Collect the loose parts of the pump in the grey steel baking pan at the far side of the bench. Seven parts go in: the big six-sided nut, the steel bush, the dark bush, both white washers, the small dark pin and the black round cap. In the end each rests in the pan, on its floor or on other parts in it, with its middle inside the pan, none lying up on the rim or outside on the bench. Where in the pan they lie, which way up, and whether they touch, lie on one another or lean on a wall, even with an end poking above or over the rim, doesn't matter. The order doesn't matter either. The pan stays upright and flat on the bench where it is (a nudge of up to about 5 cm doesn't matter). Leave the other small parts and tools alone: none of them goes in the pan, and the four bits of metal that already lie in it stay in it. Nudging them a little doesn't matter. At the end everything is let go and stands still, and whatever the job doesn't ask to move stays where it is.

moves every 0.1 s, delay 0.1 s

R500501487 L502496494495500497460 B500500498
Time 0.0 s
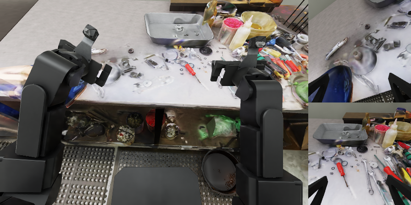C560 R563584339500537593600499501099e576608228 L450584338503562578586538467099e416599244

R500503473498500500500 L503493490491499494460
R499505451495500500500 L503485492492498493473
R499503439495500500500 L503483493492497492494
R501501433496500500500 L505485494492498491500e434448528
R502501432495501500500 L498489490491502500500
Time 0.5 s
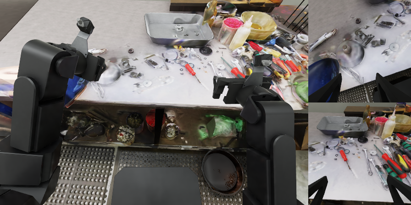C560 R562587321499542591600499501099e576606211 L455582333514575565592515464057e412594249

R501504433493501500500 L493489491491500501500
R500505434493500500500 L507490489490501495500e466450525
R500510435493501500500 L505490489492501497500e473456520
R501514434492501500500 L498488491494500499500
R500519435491501501500 L500492494
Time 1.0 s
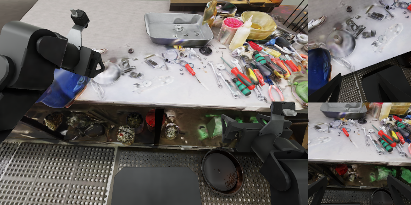C560 R562591289499551586600499501099e575591175 L455578327520584550593500463057e389569261

R501521436491501500500 L500496498
R501525437491501500500 L497499500e488477505
R502528439491501500500 L497499500e486472506
R502529445491501500500 L491497500501500504500
R503531450491501500500 L497497500
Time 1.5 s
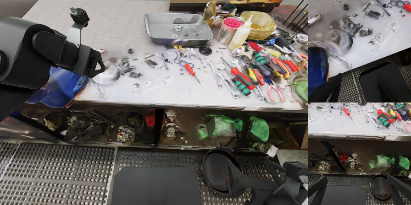C560 R561599260499558582600500501099e573560146 L456578326521585548592499462057e385561264

R503525459492501500500 Le492481505
R503522465493501500500 Le490476506
R502514479496501500500 L496500498
R502511488496502499500 L496500501
R502506496
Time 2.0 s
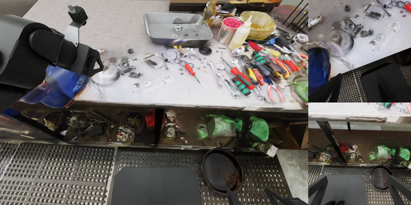C560 R561607246499563578600501501099e572544139 L455577326520585549592500462057e383556265

R501504496
R501504497
R501504497
R501504497
R501503498
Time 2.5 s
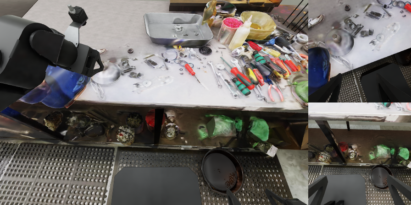C560 R561607246500563578600500500099e571544139 L455577326520585549592500462057e382555265

R501501499
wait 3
B501502494
B503503489
B505504484
B506505481
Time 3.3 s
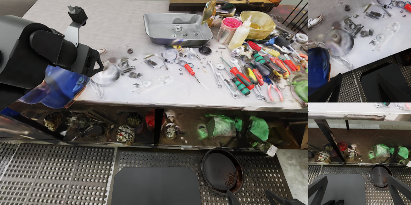C560 R562608245501563577600500499099e570544139 L455577327520585549592500462057e382555266

B507506480
B507506480
B507507480
B507507480
B507507480
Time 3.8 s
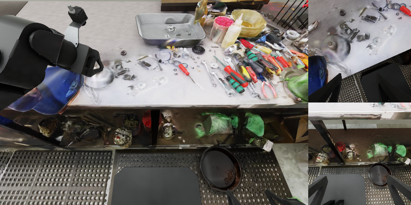C560 R563608248500563577600500500099e572544141 L456578329520585549593500462057e383556267

B507507480
B507506480
B507506480
B507506480
B507506480
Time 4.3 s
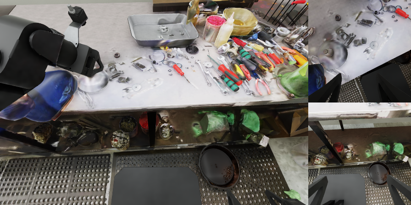C562 R559611242501563577600500498099e566547135 L454581325521585548592500461057e380559264

B507506480
B507507480
B507507480
B507507480
B507507480
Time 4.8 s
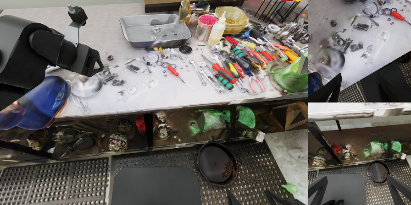C561 R567607245500563577600500499099e575543138 L460576326520585549593500462057e387555265

B506506480
B506506480
B506506481
B507506481
B507507480
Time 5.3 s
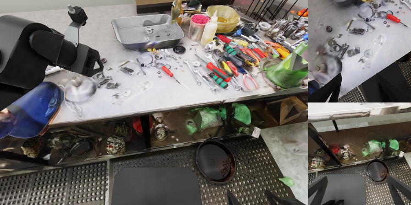C560 R559605244500563577600500500099e568541138 L452574325520585549593500462057e379553263

B507507480
B507507480
B507507480
B507506480
B507506480
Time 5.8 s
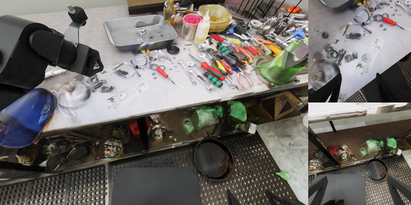C561 R565605244501563577600500499099e573541137 L458575325520585549592500462057e385553264

B507506480
B507507480
B506507480
B506507480
B506507480
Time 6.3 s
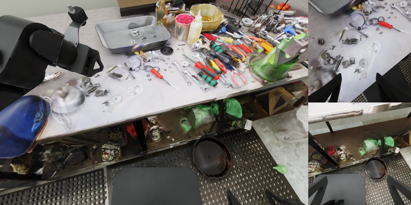C560 R562605244501563577600500499099e569541137 L456574326521585549592500461057e382553265

B507506480
B507506480
B507506480
B507507480
B506507480
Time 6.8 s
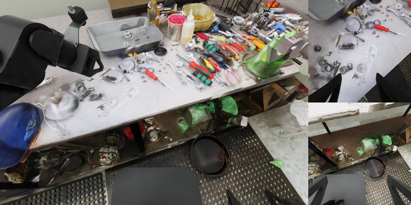C561 R561608244501563577600500499099e570544138 L455577326520585549592500462057e382556264

B506507480
B506507480
B507507481
B507507481
B507507480
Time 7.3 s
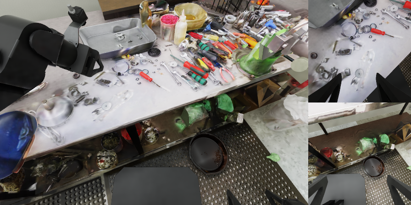C561 R565612243502563577600500498099e572548137 L459581326521585548592500461057e385560266

B507506480
B506506480
B506506480
B506507480
B506507480
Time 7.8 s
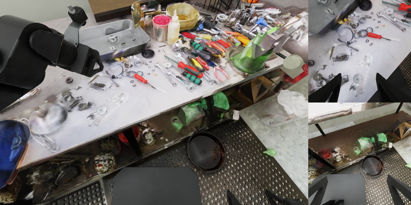C560 R563607243501563577600500499099e571543136 L457577324520585549592500462057e384555263

B507507480
B507507480
B507507480
B507507480
B506507480
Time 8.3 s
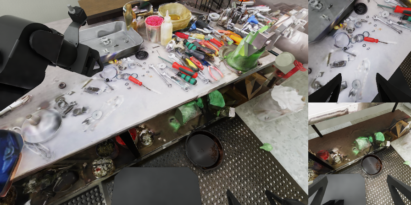C561 R563609248501563577600500499099e571545141 L457579329520585549592500462057e384557268

B506506480
B506506480
B506506480
B506507480
B506507480
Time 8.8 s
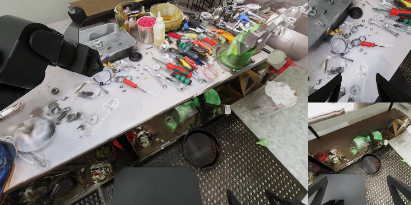C561 R563609248501563577600500499099e571545141 L457579329520585549592500462057e384557268

B506507480
B506507481
B506507480
B505505486
B503504492
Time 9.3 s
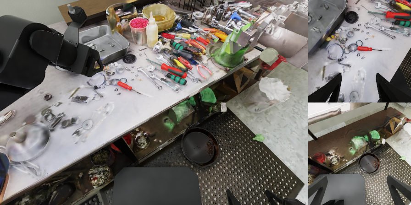C561 R560608243500563577600500500099e569544136 L453577323520585549593500463057e380555261

hold
hold
hold
hold
L493513487499501501500
L485526474498501502500
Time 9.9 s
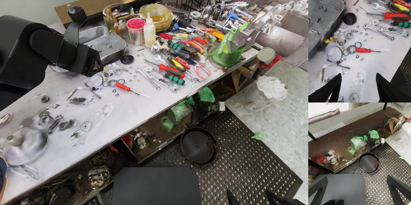C561 R560608243500563577600500500099e569544136 L452577323520584550593500463057e379554260

L474541456488508508500
L471543452482514513500e476468472
L468540458480515516500e482466485
L469542458477517517500
L471541470481514515500
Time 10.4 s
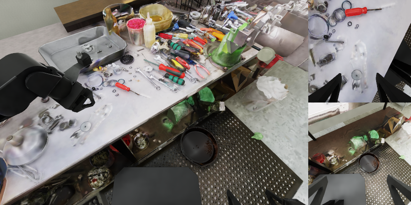C561 R560608243500563577600500500099e569544136 L443596302514597522581502442057e372547249

L472544472483511513500
L479542482489505509500
L484541490494501506500e502501505
L491534493496500503500e502501507
L493525498498500503500
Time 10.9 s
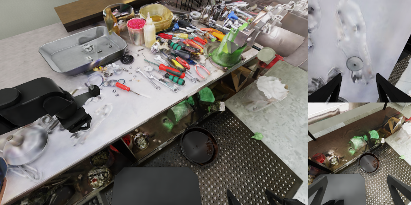C561 R560608243500563577600500500099e569544136 L436615291502600500571499430057e371546250

L496511504
L498506502
L501503500
L501503500
L501503500
L501503500
L502503501
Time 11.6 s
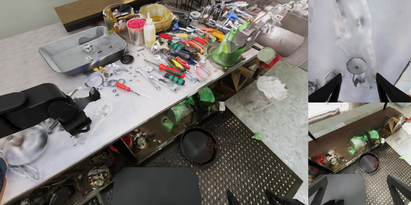C561 R560608243500563577600500500099e569544136 L434619291500600500572500430057e372546251

L502502500
hold
hold
hold
L498503500500506500500
L496505500500513499500
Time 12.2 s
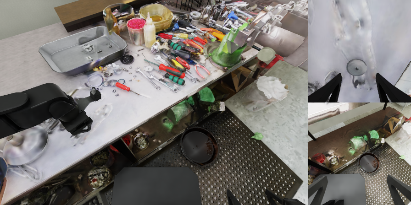C561 R560608243500563577600500500099e569544136 L435620291500600500570500428057e372546251

L492507501500510500500
L489506504501506502500
L491506503500503502500
L493507503
L494505503
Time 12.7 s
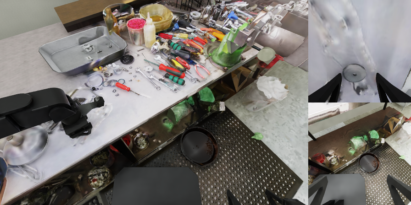C561 R560608243500563577600500500099e569544136 L434624291501600499558498419057e372546252

L496503502e500495504
L498503501e500495505
L498504501
L497504501
L496505500
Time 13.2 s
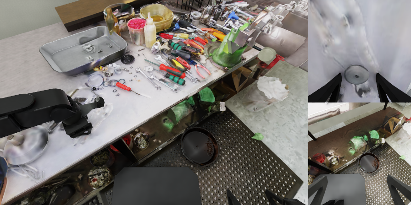C561 R560608243500563577600500500099e569544136 L434625291501600500557499418057e372546253

L496504500
L496504501
L496504501
L496504500
L496504501
L496504501
L496504501500498500477
L496505500500498501477
L497504498499499501487
L497504497499500501494
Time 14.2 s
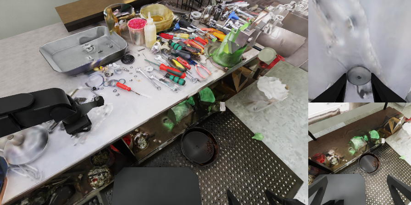C561 R560608243500563577600500500099e569544136 L434625292502600501558500419040e372545253

L497504497499500501494
L497504498499499501494
L497488498499499501504
L497473497
L495453508501496499500
L490437521504492499500
L479451547508483500500
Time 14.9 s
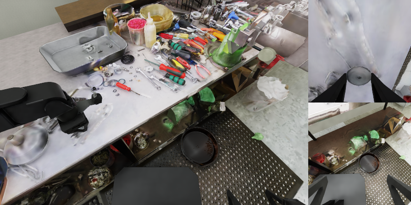C561 R560608243500563577600500500099e569544136 L433617292501600496561496421040e372542253

L475473559508477499500
L469491564505471500500
L470494569506468500500e509501522
L476494569507468498500e512502527
L472494567506467499500
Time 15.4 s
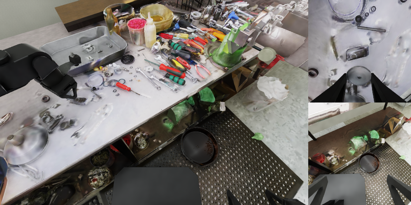C561 R560608243500563577600500500099e569544136 L420607319500600506590503457040e373539258

L471499563504468499500
L473496565505469498500
L473492568505472498500
L472493567505475498500
L474505557504483498500
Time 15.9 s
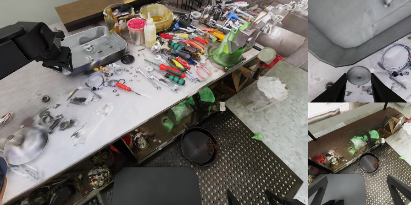C561 R560608243500563577600500500099e569544136 L406609349495599511600504506040e382543273

L476516546502490498500e530499534
L482525526500493499500e524502524
L485526513499495501500
L494521504
L498517501
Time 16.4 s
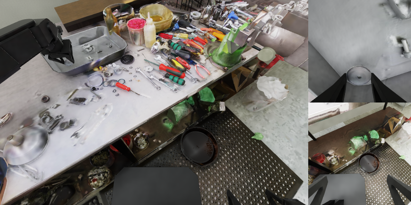C561 R560608243500563577600500500099e569544136 L399617366495599514598503518040e394544286

L500510499
L501505498
L503501499
L503501499
L503501500
L503501500
L503501500
L503501500
L503500500
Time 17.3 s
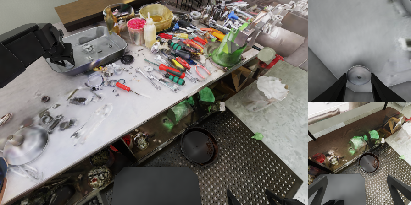C561 R560608243500563577600500500099e569544136 L398621366494599513598503519040e396546287

L502499501
hold
hold
L501499501501500500514
L501500500501500500514
L501500500500500500510
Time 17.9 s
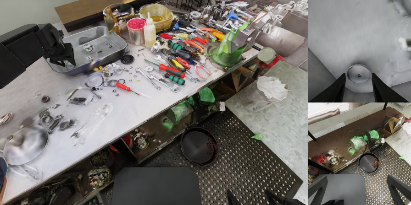C561 R560608243500563577600500500099e569544136 L398621366495599513598503519047e396546287

hold
hold
hold
L506485490
L513471481
L510461466500508499500
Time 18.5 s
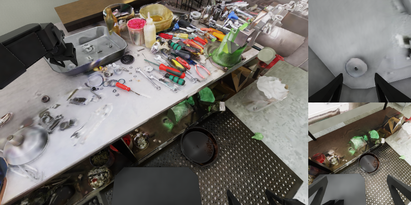C561 R560608243500563577600500500099e569544136 L401619364495599512598503521053e394545285

L496459455499509499500
L478474446497510500494
L468488443496511500494
L462498441495510500500
L459498441495510500500
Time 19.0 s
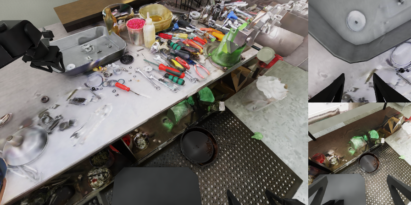C561 R560608243500563577600500500099e569544136 L398607341499600506600500503047e377538267

L462501448496507500500
L465506454497505501500
L477517469498502501500
L484526480
L492525489
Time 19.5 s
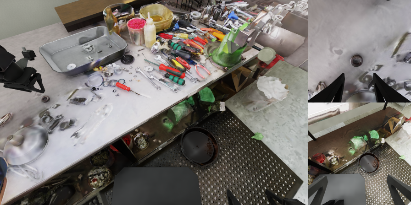C561 R560608243500563577600500500099e569544136 L386612321501600503600499492047e368532250

L491523491497499502500
L493514496
L497508498
L497505498
L496504497
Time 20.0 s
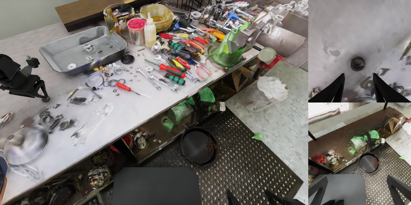C561 R560608243500563577600500500099e569544136 L385618320501600501600499492047e369534251

L496504497
L496504497
L497503498
L498502499
hold
hold
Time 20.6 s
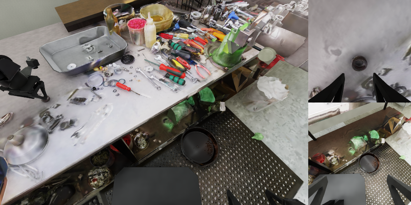C561 R560608243500563577600500500099e569544136 L384619319501600500600499492047e369534251

hold
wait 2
L500502502
L501505504
L501507505
L501508504
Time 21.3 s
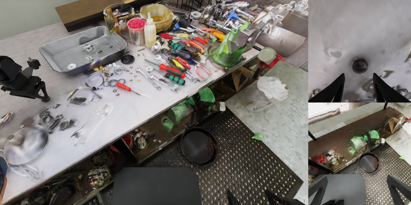C561 R560608243500563577600500500099e569544136 L384620320500600500600500492047e369535252

L499508502
L499509500
L499508499
L500506499
L499504500
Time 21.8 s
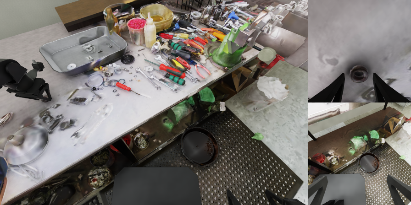C561 R560608243500563577600500500099e569544136 L384624321500600500600500492047e370537253

L499504501
L499503500
hold
hold
hold
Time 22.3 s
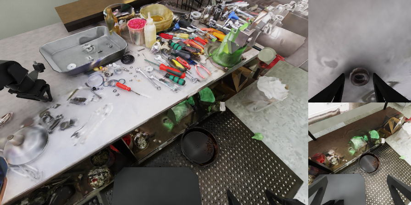C561 R560608243500563577600500500099e569544136 L384625321500600500600500492047e371538254

L500500500500500500470
L500500499500500500470
L500500500500500500483
L500500499500500500489
L500500499500500500489
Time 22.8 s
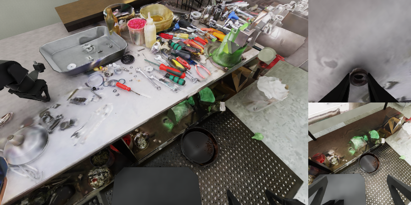C561 R560608243500563577600500500099e569544136 L384625321500600500600500492028e371538254

L500500499500500500489
L500485500
L500471499
L506452513503495499490
L506437525506488500490
L518449548509483500490
L529471559510479499490
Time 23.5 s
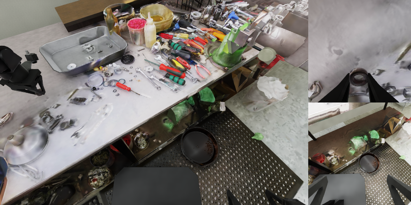C561 R560608243500563577600500500099e569544136 L385612324498600499600502506028e371536256

L542490566509478497490
L543494567508477497490
L533490566508476498490
L526490565508476499490
L521501555505483499490
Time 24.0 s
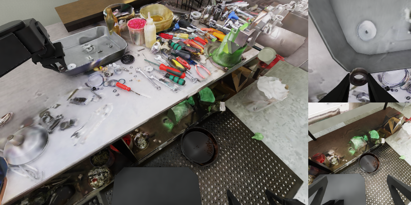C561 R560608243500563577600500500099e569544136 L403610352497600509589499546028e385544276

L518512546503489498490
L504520528502492499490
L496522515501495499490
L493516506501497499490
L494513501500497499490
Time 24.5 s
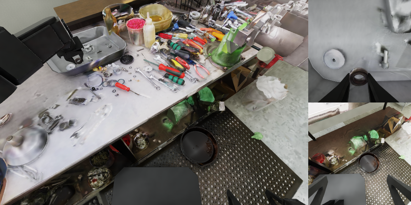C561 R560608243500563577600500500099e569544136 L409618368495599514583496556028e401549290

L499506501
L502499503
L503495505
L502495504
L502495504
L502495504
